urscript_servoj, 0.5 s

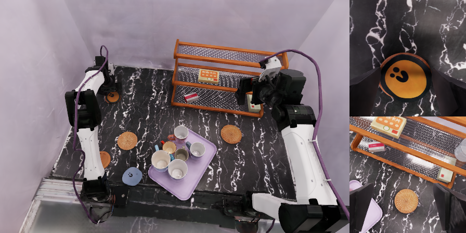R joints 4 74 79 -33 -13 -7, 380 -244 323, 84 28 -46, 32 -95 0, 90. L joints 10 140 117 -41 -1 -2, 538 405 25, 43 9 -90, 20 -98 0, 79. Camera -93 7 893, 50 3 -86, 9 -100 1
servoj([0.0747, 1.2919, 1.3839, -0.5795, -0.2336, -0.1135]) # right
rq_move(0) # right
servoj([0.1719, 2.4433, 2.0360, -0.7096, -0.0095, -0.0266]) # left
rq_move(31) # left

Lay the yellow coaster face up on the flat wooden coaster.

servoj([0.1763, 2.4436, 2.0165, -0.6783, -0.0048, -0.0161]) # left
rq_move(45) # left
